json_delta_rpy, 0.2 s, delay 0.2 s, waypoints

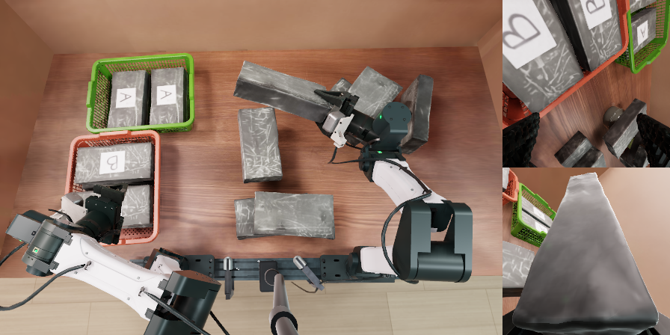R 388 -117 268, 52 85 -2, 52 -30 80, 48. L 152 356 213, 61 -11 -78, 74 -27 62, 88. Camera 15 26 913, 31 2 -95, 0 -100 -2

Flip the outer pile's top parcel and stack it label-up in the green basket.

{"right": {"position": {"x": -1.5, "y": 44.1, "z": 7.6}, "rotation": {"roll": 6.3, "pitch": 9.2, "yaw": 8.1}, "grip": 0.05}, "left": {"position": {"x": 20.1, "y": -36.4, "z": 23.0}, "rotation": {"roll": 7.3, "pitch": -5.1, "yaw": -10.2}}}
